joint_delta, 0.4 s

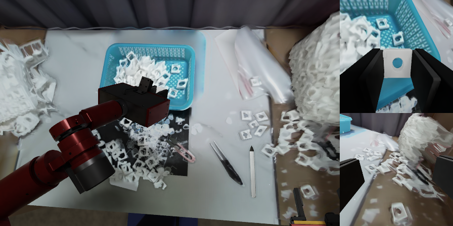R joints 53 -92 77 116 -50 -14 -154, 295 -427 120, 94 2 -35, 12 -95 28, 78. L joints -115 -123 140 -61 12 62 -42, 531 -39 101, 51 -43 -74, -37 -89 26, 27. Camera 341 -124 647, 24 9 -97, 6 -100 -7

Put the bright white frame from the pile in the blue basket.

R500500500500500500500499 L438468509768556294330473
